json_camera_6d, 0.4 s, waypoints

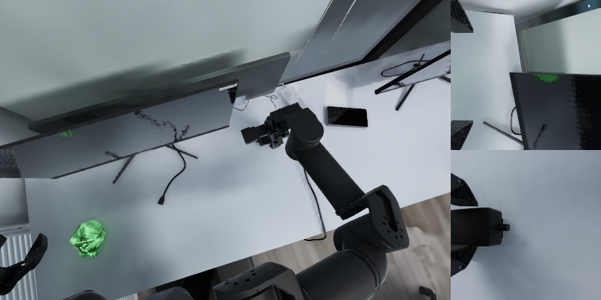R 173 -52 874, 3 20 98, -33 -92 20, 50. L -569 230 636, -3 -69 73, 100 -3 0, 108. Camera 871, 1 -21 -98
{"right": {"position": [0.173, -0.052, 0.874], "rotation": [-0.942, 0.332, -0.044, -0.334, -0.922, 0.199], "gripper": 0.050}, "left": {"position": [-0.569, 0.230, 0.636], "rotation": [-0.020, -0.726, -0.687, 0.999, -0.032, 0.005], "gripper": 0.108}}

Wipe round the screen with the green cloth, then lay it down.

{"right": {"position": [0.173, -0.053, 0.873], "rotation": [-0.942, 0.331, -0.044, -0.333, -0.922, 0.199], "gripper": 0.108}, "left": {"position": [-0.569, 0.230, 0.636], "rotation": [-0.020, -0.726, -0.687, 0.999, -0.032, 0.005], "gripper": 0.108}}
